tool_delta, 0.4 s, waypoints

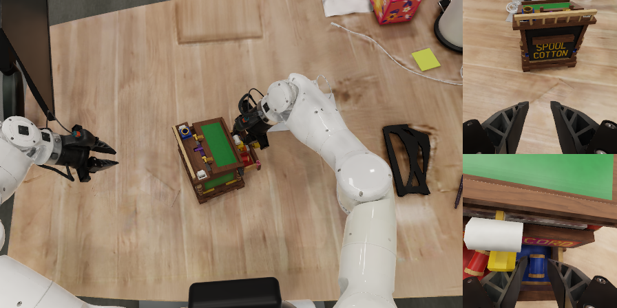R 9 1091 534, -52 85 -7, -39 -17 90, 24. L -319 979 423, 62 76 17, 27 0 -96, 26. Camera 1169, -1 91 40, 100 1 0

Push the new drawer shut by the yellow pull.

R501501460500500500499 L500500500
